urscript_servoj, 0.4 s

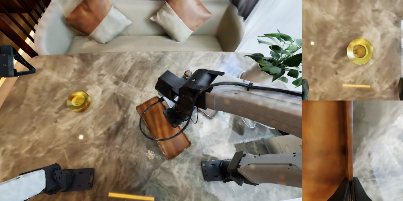R joints 45 92 64 -62 0 16, 193 -114 73, 0 1 -100, 48 -88 -1, 6. L joints 13 78 98 -84 6 10, 279 352 291, 44 -2 -90, 0 -100 2, 98. Camera 53 5 544, 44 -5 -90, -5 -100 3
servoj([0.7900, 1.6106, 1.1204, -1.0761, -0.0065, 0.2852]) # right
rq_move(240) # right
servoj([0.2194, 1.3686, 1.7023, -1.4654, 0.1108, 0.1816]) # left
rq_move(0) # left

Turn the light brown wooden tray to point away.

servoj([0.8323, 1.8533, 1.3602, -1.0833, -0.0070, 0.6516]) # right
rq_move(255) # right
